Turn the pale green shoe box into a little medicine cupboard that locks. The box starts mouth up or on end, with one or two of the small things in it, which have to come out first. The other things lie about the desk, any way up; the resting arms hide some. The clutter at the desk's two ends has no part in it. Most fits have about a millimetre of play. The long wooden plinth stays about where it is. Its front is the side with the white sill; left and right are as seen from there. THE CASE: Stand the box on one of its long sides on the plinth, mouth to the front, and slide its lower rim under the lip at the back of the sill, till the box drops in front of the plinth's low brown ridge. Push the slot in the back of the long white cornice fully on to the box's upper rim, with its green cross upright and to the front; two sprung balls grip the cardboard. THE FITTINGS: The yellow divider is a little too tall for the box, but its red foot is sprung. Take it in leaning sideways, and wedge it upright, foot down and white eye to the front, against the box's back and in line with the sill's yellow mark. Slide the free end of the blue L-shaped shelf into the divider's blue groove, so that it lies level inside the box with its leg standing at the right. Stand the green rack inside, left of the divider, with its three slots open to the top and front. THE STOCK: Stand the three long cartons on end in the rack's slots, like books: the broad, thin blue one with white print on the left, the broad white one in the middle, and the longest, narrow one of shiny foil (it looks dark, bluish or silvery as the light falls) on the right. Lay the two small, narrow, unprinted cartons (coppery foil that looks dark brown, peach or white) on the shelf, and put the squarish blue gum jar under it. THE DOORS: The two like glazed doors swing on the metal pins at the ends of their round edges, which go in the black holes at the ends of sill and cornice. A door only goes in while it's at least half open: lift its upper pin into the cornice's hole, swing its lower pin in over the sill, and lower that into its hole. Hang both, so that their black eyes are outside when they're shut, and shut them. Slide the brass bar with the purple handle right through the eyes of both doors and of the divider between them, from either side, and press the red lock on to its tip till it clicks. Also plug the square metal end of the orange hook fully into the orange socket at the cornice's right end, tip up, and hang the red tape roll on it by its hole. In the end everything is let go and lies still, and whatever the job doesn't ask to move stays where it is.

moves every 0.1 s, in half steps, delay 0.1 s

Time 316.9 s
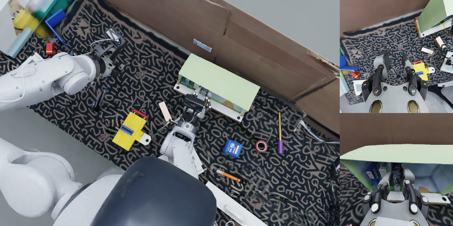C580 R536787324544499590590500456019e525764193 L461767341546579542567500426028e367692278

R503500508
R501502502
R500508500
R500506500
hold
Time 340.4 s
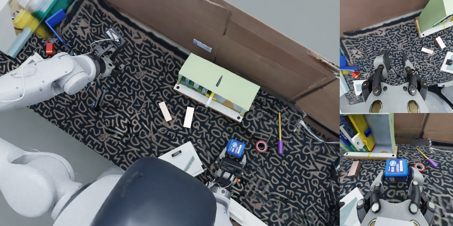C580 R561797266538526589592500461061e562749142 L461767341546579542567500426028e367692278

hold
hold
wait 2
R490500530500502500490
R479502558500504500490
R475498570501506502490
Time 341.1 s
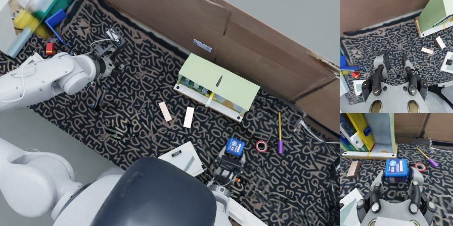C580 R559798271539526588591500459061e559752146 L461767341546579542567500426028e367692278

R475498570
R472496569500504500490e451540554
R476498564500506500490e446536550
R485498540502506503490
R490498532
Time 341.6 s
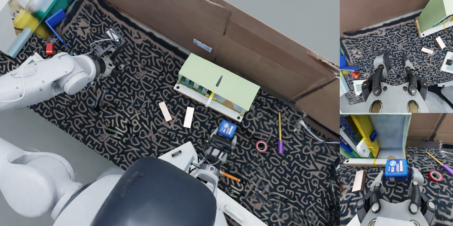C580 R553798285543527586589501455061e549761158 L461767341546579542567500426028e367692278

R491500531
R490500532500502500490e463514523
R491498527e457514517
R493502519
R494504513
